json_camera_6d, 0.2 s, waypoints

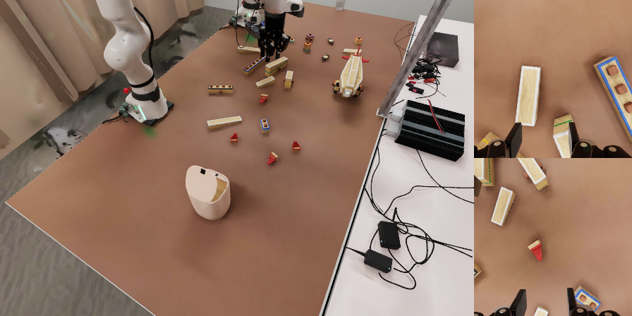R 147 -424 1050, 7 59 81, 70 55 -45, 45. L 143 -511 1311, 1 64 77, -42 -70 58, 50. Camera 848, -3 -62 -78
{"right": {"position": [0.147, -0.424, 1.050], "rotation": [0.707, -0.599, 0.377, 0.704, 0.545, -0.454], "gripper": 0.045}, "left": {"position": [0.143, -0.511, 1.311], "rotation": [-0.910, 0.324, -0.260, -0.415, -0.697, 0.585], "gripper": 0.050}}

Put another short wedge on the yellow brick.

{"right": {"position": [0.132, -0.413, 1.038], "rotation": [0.729, -0.553, 0.405, 0.684, 0.553, -0.475], "gripper": 0.045}, "left": {"position": [0.160, -0.448, 1.332], "rotation": [-0.944, 0.279, -0.176, -0.328, -0.734, 0.594], "gripper": 0.050}}
